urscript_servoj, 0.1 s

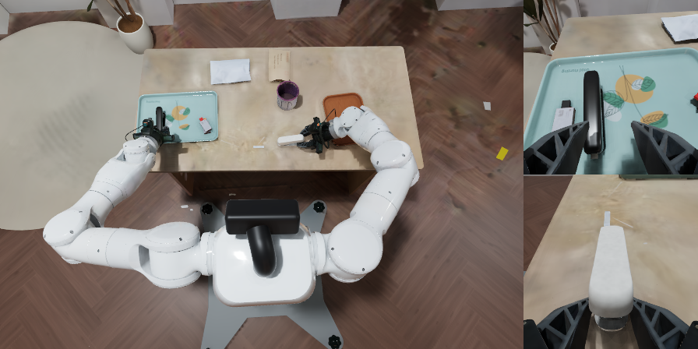R joints -12 -53 -39 -52 67 -25 55, 464 -155 25, -1 74 -67, 100 2 0, 29. L joints 58 -13 -29 -95 -84 13 15, 500 400 86, 75 -2 -66, -4 -100 -2, 40. Camera -39 -3 1189, 30 0 -95, -1 -100 -1
servoj([-0.2065, -0.9265, -0.6752, -0.9010, 1.1685, -0.4351, 0.9529]) # right
rq_move(162) # right
servoj([1.0185, -0.2201, -0.5107, -1.6645, -1.4702, 0.2261, 0.2573]) # left
rq_move(127) # left

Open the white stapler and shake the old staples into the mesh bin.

servoj([-0.0459, -0.8325, -0.6917, -1.1679, 1.0925, -0.3416, 0.8215]) # right
rq_move(198) # right
servoj([0.9924, -0.1880, -0.5020, -1.7834, -1.3337, 0.2706, 0.1583]) # left
